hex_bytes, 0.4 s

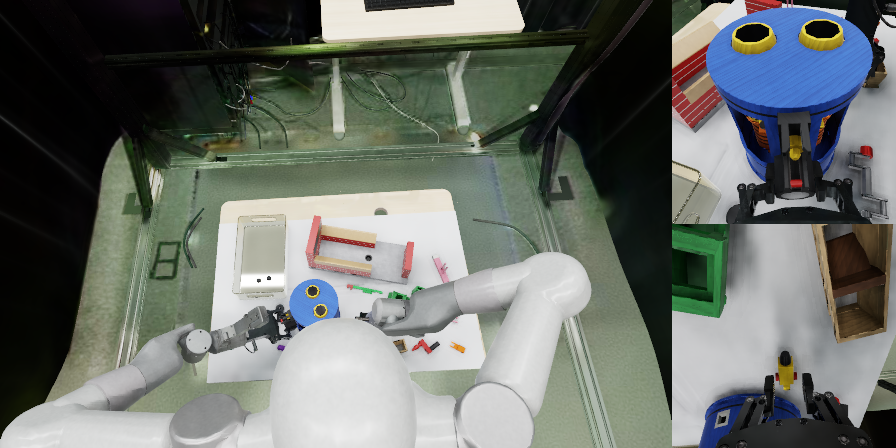R 43 1182 224, -26 96 0, -1 0 -100, 26. L -157 1129 243, 80 50 34, 40 0 -92, 34. Camera 1229, -2 90 43, 100 2 0

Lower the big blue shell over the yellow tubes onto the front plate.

8008008008008008009E57F580580B8067F380C575
